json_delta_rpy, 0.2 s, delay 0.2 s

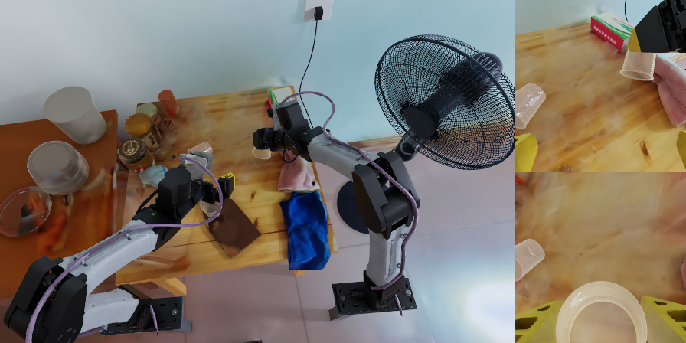R 465 -57 93, 54 47 -70, 23 -88 -41, 49. L 333 98 145, 78 -47 -42, -46 -88 13, 94. Camera -99 -6 903, 49 -2 -87, -7 -100 -2

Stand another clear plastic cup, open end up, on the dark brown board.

{"right": {"position": {"x": -16.4, "y": -14.7, "z": 13.9}, "rotation": {"roll": 6.2, "pitch": 13.2, "yaw": -4.1}, "grip": 0.47}, "left": {"position": {"x": -12.6, "y": -37.0, "z": -5.9}, "rotation": {"roll": -5.6, "pitch": -2.7, "yaw": -4.2}, "grip": 1.00}}
